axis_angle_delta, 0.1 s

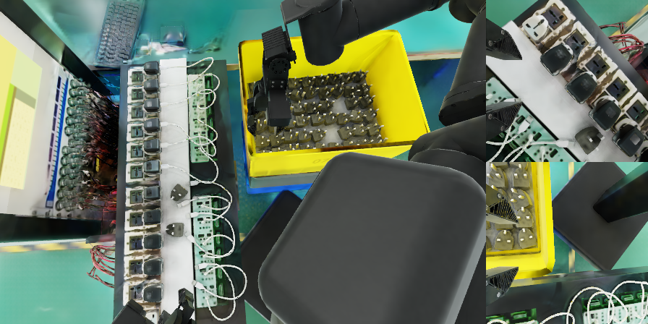R 293 -199 159, -19 23 -95, 74 67 1, 54. L 178 288 115, 32 2 -95, 5 -100 -1, 56. Camera 164 40 817, 17 -20 -97, -76 -65 0

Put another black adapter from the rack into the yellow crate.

right position: -0.3 3.5 0.2; rotation: 0.05 0.05 -1.00 9.3; gripper: 5.5
left position: 0.0 0.0 0.0; rotation: -0.23 -0.51 -0.83 0.1; gripper: 5.6
